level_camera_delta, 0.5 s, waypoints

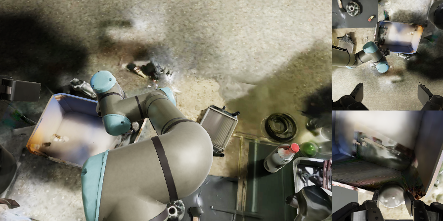R -129 1047 458, 20 98 -3, 8 1 100, 45. L -254 406 246, 7 88 47, -99 -1 17, 88. Camera 1219, 0 89 45, 100 0 0

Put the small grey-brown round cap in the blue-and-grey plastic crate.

R461517471501523499459
